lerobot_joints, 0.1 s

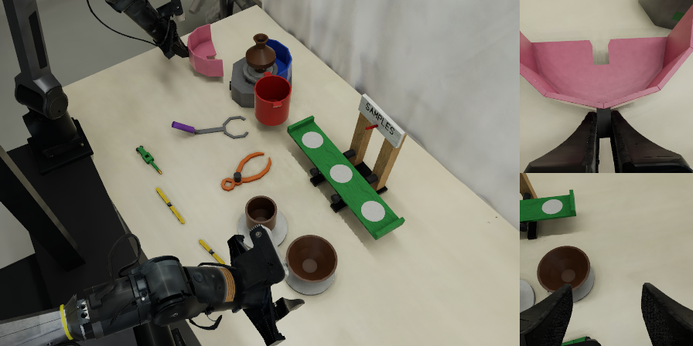R joints -5 37 -22 -4 32 7, 212 -335 216, 73 -13 -67, -18 -98 0, 55. L joints 30 107 -51 -58 27 96, 371 413 69, 49 -13 -86, -27 -96 0, 10. Camera 48 -518 870, 30 48 -82, 85 -52 1
{"right_j1.pos": -4.9, "right_j2.pos": 36.8, "right_j3.pos": -22.4, "right_j4.pos": -3.9, "right_j5.pos": 31.9, "right_j6.pos": 6.8, "right_grip.pos": 56, "left_j1.pos": 29.7, "left_j2.pos": 107.1, "left_j3.pos": -51.2, "left_j4.pos": -58.1, "left_j5.pos": 26.5, "left_j6.pos": 96.2, "left_grip.pos": 10}

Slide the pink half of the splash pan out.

{"right_j1.pos": -4.9, "right_j2.pos": 36.8, "right_j3.pos": -22.4, "right_j4.pos": -3.9, "right_j5.pos": 31.9, "right_j6.pos": 6.8, "right_grip.pos": 57, "left_j1.pos": 30.1, "left_j2.pos": 107.2, "left_j3.pos": -50.8, "left_j4.pos": -57.5, "left_j5.pos": 26.4, "left_j6.pos": 95.6, "left_grip.pos": 0}
